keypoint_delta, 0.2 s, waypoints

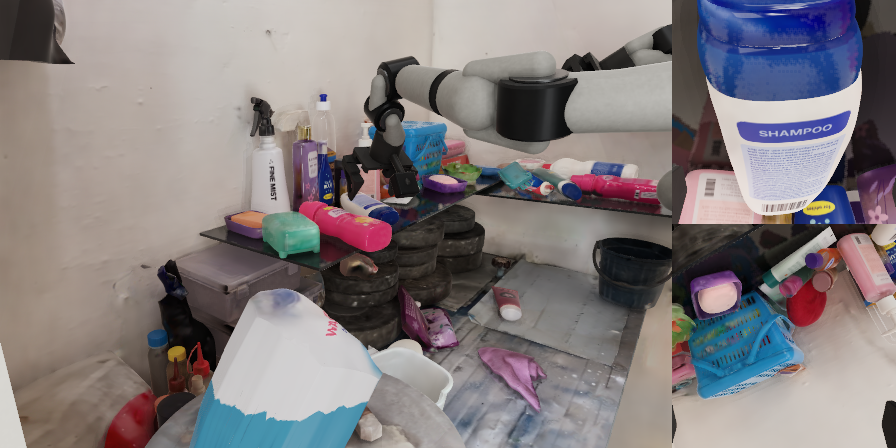R 437 62 950, -64 61 47, -75 -38 -54, 89. L 71 233 928, -20 89 41, -91 -2 -42, 89. Camera 574, 0 31 95, 100 0 0

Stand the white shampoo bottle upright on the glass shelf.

R500500500497498498503502502 L499513506502501502502499500
